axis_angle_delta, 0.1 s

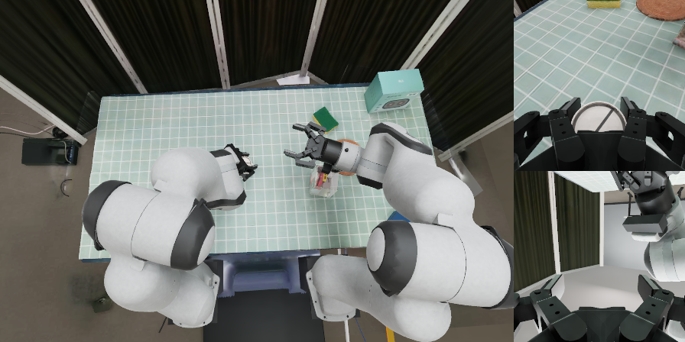R 421 -100 283, 37 93 1, -93 37 0, 85. L 426 32 72, 40 -60 -69, -85 -53 -3, 48. Camera 52 20 1127, 30 -1 -95, -4 -100 0

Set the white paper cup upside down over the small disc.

right position: 0.0 0.0 0.0; rotation: 0.33 0.79 -0.51 0.1; gripper: 8.5
left rotation: -0.24 -0.77 0.60 0.1; gripper: 8.5
